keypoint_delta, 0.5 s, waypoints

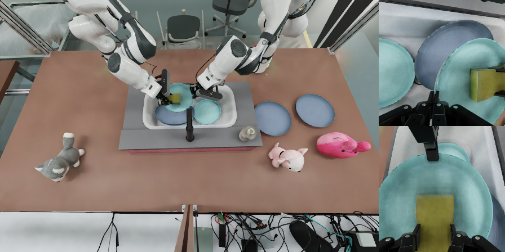R -116 714 421, 46 88 9, 3 8 -100, 44. L 15 709 431, -44 90 -1, -90 -44 0, 4. Camera 937, -2 94 34, 100 2 0

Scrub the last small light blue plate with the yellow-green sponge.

R513497515506500463504493540 L501502498504502502496498502
